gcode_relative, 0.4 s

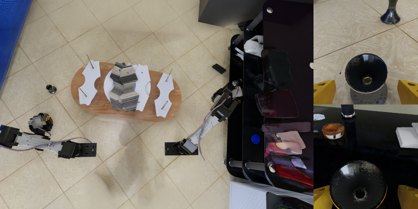R 366 -749 119, 10 -93 -36, -99 -11 2, 68. L 204 579 45, 89 18 -42, 18 -98 -4, 65. Camera -14 -4 1370, 24 -12 -96, -1 -99 12

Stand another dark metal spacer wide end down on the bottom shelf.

T1 G91 G1 X0.0 Y0.0 Z0.0 A0.0 B0.0 C0.0 S69.2
T2 G91 G1 X8.6 Y0.2 Z-6.5 A-0.3 B-0.1 C0.0 S60.4
